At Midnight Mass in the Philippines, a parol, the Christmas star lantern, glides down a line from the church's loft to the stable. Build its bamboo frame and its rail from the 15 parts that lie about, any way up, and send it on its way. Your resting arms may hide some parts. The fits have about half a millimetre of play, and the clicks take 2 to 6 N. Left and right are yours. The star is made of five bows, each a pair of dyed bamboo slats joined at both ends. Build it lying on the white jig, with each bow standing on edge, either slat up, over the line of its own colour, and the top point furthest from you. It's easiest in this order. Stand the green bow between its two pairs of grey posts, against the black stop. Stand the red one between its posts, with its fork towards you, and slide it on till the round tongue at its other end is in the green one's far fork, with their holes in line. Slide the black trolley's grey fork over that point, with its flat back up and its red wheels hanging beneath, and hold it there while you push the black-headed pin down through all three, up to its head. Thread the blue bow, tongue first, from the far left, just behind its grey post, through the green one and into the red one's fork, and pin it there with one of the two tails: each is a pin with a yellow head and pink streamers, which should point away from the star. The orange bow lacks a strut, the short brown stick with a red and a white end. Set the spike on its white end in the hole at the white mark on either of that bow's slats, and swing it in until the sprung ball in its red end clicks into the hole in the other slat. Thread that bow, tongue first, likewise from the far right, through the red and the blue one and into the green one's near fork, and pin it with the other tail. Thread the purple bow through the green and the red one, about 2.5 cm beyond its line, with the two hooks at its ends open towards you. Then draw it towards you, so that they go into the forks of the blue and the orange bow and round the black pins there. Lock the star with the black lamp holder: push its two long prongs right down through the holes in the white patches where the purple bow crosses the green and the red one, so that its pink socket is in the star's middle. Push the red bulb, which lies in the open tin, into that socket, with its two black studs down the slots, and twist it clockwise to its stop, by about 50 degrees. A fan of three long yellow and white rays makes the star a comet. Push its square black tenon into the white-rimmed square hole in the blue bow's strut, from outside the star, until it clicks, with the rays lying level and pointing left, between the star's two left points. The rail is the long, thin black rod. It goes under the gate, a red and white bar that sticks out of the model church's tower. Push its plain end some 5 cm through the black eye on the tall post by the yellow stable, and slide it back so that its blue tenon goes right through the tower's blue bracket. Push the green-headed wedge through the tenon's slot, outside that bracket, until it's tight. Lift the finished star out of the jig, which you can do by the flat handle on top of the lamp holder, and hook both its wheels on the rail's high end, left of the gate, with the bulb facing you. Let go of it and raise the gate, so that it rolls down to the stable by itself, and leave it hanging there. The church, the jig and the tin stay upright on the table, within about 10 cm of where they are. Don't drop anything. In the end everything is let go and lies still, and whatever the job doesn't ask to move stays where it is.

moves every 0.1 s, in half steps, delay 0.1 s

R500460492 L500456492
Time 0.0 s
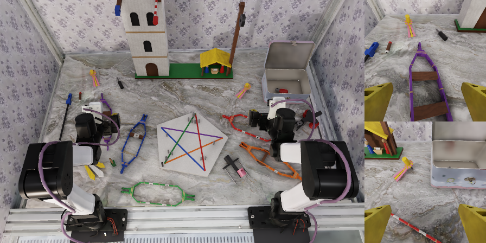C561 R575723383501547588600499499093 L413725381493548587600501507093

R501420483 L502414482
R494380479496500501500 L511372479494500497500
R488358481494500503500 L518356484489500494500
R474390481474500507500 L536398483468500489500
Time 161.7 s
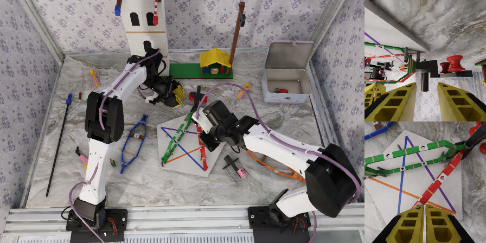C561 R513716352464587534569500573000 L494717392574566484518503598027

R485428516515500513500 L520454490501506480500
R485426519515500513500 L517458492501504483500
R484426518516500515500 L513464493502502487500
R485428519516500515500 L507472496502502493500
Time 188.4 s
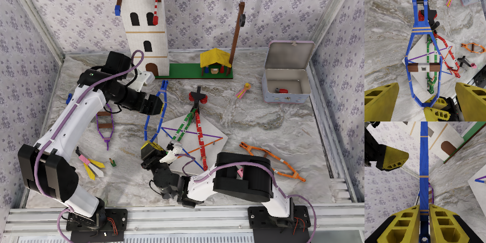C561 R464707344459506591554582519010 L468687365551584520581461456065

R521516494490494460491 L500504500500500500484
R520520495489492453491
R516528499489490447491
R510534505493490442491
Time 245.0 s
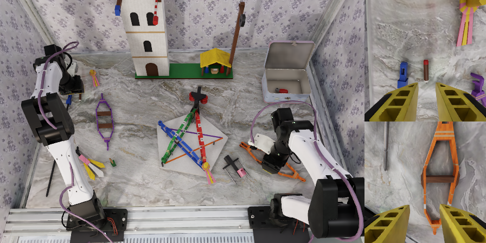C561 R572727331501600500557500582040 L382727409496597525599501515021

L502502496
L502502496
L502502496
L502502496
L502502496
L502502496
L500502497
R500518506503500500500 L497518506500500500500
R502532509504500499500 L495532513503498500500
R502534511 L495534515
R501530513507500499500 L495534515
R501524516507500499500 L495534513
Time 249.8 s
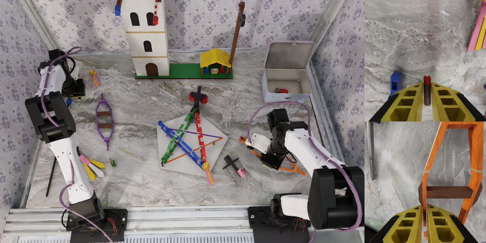C561 R568727337501600505552495585004 L383734409497598521599500514009

R395400501490494498497 L578358431504532504492
R409422483485500498497 L575370434507532505492
R423438476486504497497 L565392440506530503492
R432446473486504497497 L553416443503526503492
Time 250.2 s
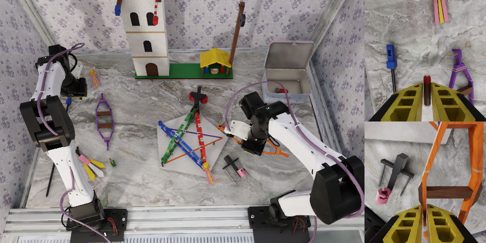C561 R549715341500600505544496590004 L393717399498598521600501502009

R454458474489506497497 L540440458501522501492
R450466478490506498497 L543440452503522500492
R441472478492504500497 L546434450506524500492
R423472481492500500497 L552426438506524500492
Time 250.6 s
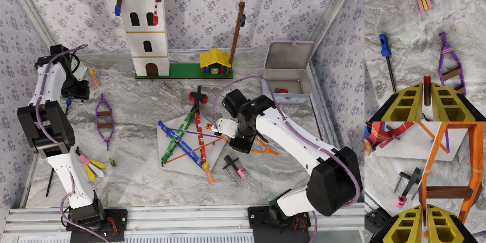C561 R540711340501600502542498591004 L398714391500599517600501494009

R438474483493502501497 L544428454508522500492
R440478479493504501497 L546432452508522500492
R436480472491504502497 L546442444506524500492
R419480465491500502497 L551444431504526499492
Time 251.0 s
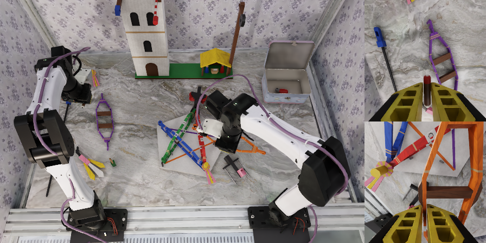C561 R528710339501600502539498592004 L403708384500598517599502486009

R436482469491502502497 L543446447506522497492
R441482465491502502497 L541446444507522499492
R439484461491504502497 L542452439506522497492
R425484454490502504497 L550454424503526497492
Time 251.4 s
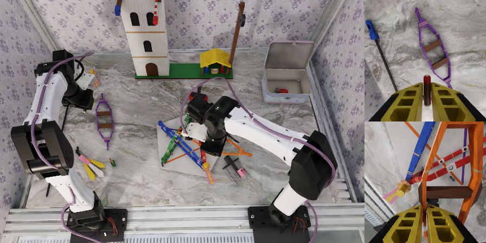C561 R517710336499600501536499593004 L407704375501599516598502479009

R439484458489502502497 L544454441506522497492
R444486457490502501497 L542458439506522497492
R444486451490502501497 L540464434504524496492
R433488442490500501497 L544468421503526494492
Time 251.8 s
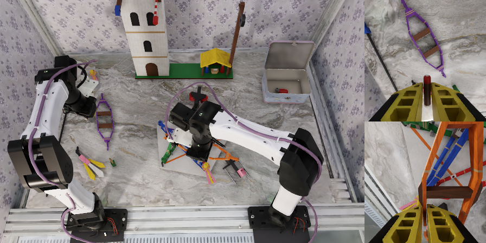C561 R505710331498600499533502594004 L412701366502599515596502471009

R447488448490500501497 L538468435504522496492
R453488446490502498497 L538470435504524496492
R452488441490504498497 L538476429504524496492
R442490434490502498497 L540480417503526494492
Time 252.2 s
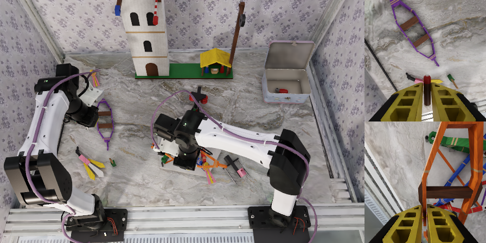C561 R495711324497600497530503595004 L416700356503599514593502463009

R456490440490502498497 L534478433503522494492
R460494439490502498497 L526476460506518495492
R460496436492502497497 L519482482504512496492
R452498427492502497497 L516486488504510496492
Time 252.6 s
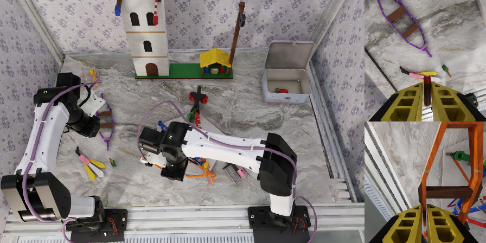C561 R487712316497600496527505596004 L418699349504599514591502458009

R462498438492502497497 L517486489504510496492
R465516453494504497497 L515486489504508496492
R464534470499504496497 L515484489504508496492
R454546477 L513486491504506496492
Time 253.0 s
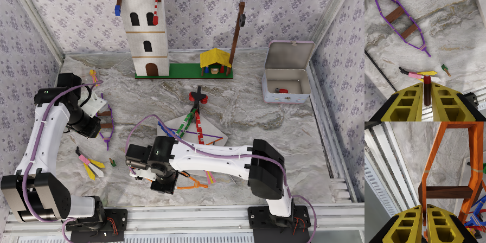C561 R481717307500600494525506597004 L419698349505599514590502456009

R455534484504504502497 L510490493504504496492
R459528494505502506497 L506494497
R464520506507504507497
R468522513508504506497
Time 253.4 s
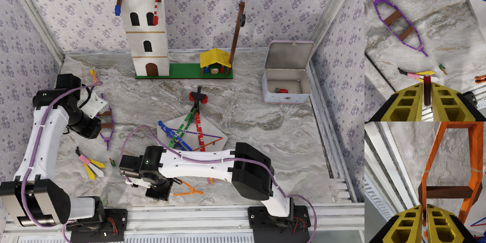C561 R477724305502600494524506597004 L420697348507598516589501454009

R477528513508504503497
R480522510508504503497
R484518509508504503497
R488518508506504500497
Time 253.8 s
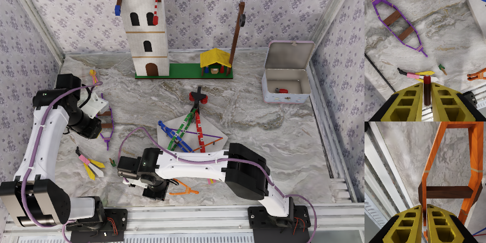C561 R474728307500600497525503597004 L420697348507598516589501454009

R493520504504502499497
R494522503506502497497
R493520504506502497497
R497514503
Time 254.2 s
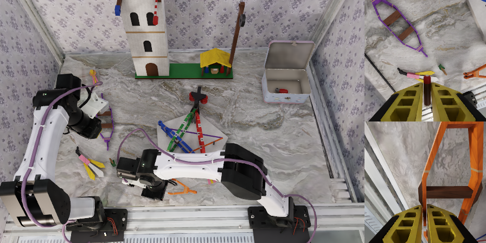C561 R473731308500600498525501597004 L420697348507598516589501454009

R499510501
hold
hold
hold
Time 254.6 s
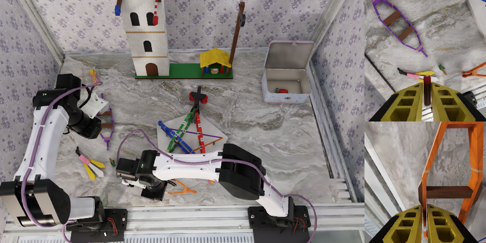C561 R472732308501600499525501597004 L420697348507598516589501454009

hold
R500512497
R500518497
R501524499
R500518500
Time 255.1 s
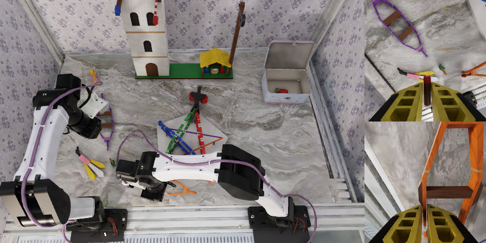C561 R473734308501600500525500597004 L420697348507598516589501454009

R500516500
R497516500
R500518500
R500520500
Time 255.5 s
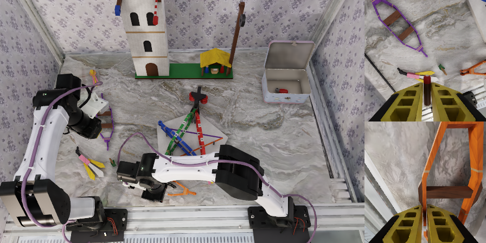C561 R472736308501600500525500597004 L420697348507598516589501454009

R500516500
R500510500
R500506500
hold
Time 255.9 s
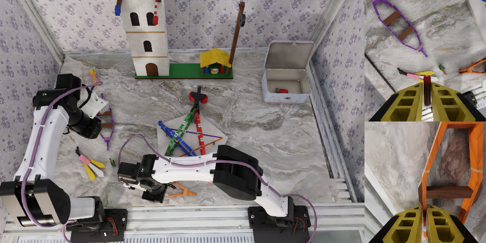C561 R472738308501600500525500597004 L420697348507598516589501454009

hold
hold
hold
R501500499500500500515
R501500499500500500515
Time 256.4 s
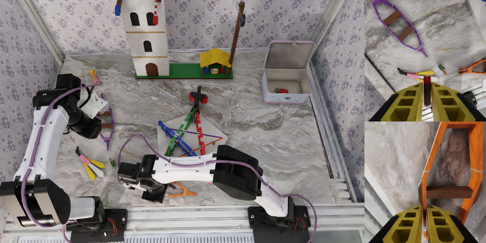C561 R472738308501600500526500597006 L420697348507598516589501454009

R501476499500500500512
R500450497
R506428516497504503500
R514408533498508504500
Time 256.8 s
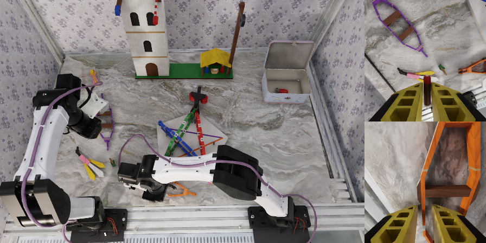C561 R472737308502600501526499597018 L420697348507598516589501454009

R522398545498512507500
R534396561498516510500
R538398574498518513500
R543404577499518514500
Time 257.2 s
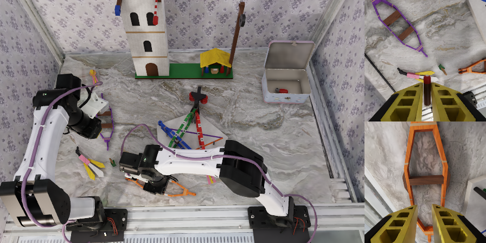C561 R475729316500600501534499594018 L420697348507598516589501454009

R535426552498512510500
R542432546500508508500 L528508498500498503492
R550436546500508508500 L557516500498496507492
R561432555498510510500 L581524496498494510492
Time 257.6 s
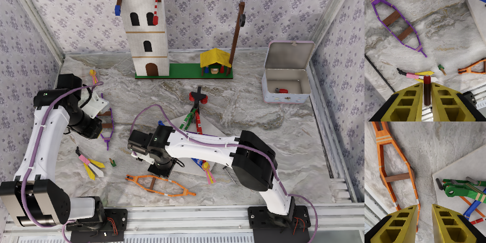C561 R480724325496600503542499591018 L424697347507599514588500452009

R552436547498510510500 L555520501501490510492
R552434545500510511500 L548520502507482510492
R556438538498508510500 L552520501511480512492
R566436545500510511500 L571522494514482512492
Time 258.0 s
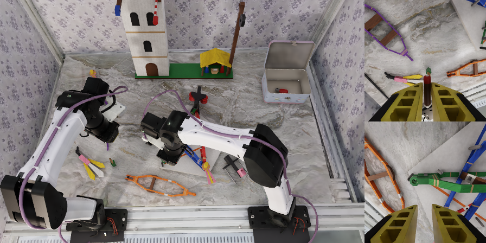C561 R487719335494600505551499586018 L436701345503599512588503452009

R554440535500508511500 L552514501514482509492
R558440534501508510500 L547510498517478506492
R561440531501508510500 L551512494521478505492
R572438537501510510500 L567516484522480504492
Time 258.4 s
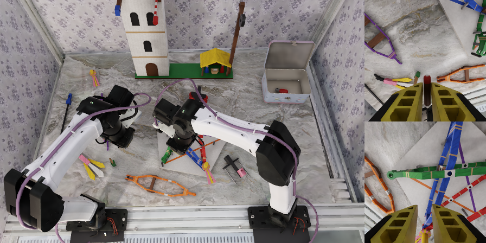C561 R494714343491599507558500582018 L447704341499599515589508455009

R561444528501508510500 L550508492521482502492
R563444524502508511500 L545508496526478498492
R566444518502508511500 L548516494527478497492
R575442526504512513500 L564524481527482497492
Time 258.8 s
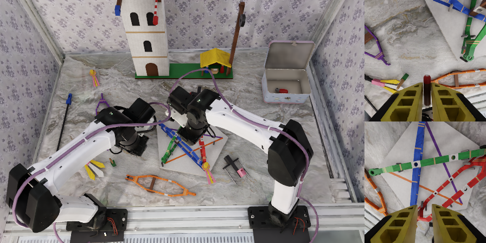C561 R503710349489599509565500576018 L456708337496598520590512458009

R561444522504510513500 L550512492526482495492
R564446517505508512500 L548514496527480491492
R566448513505508512500 L549524491529478490492
R580446516505512512500 L560536477530482489492
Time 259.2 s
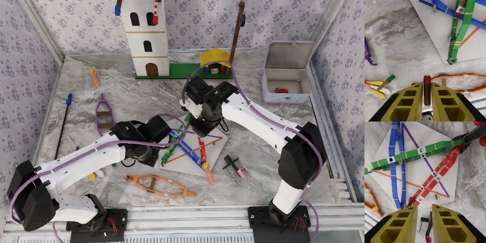C561 R513706355487598513572500570018 L464713331497596527591513462009

R565448514505510512500 L547524489526482490492
R563448507507508510500 L544522489526480484492
R568452500507508510500 L546524482528480480492
R582450501507512510500 L554532464529482479492
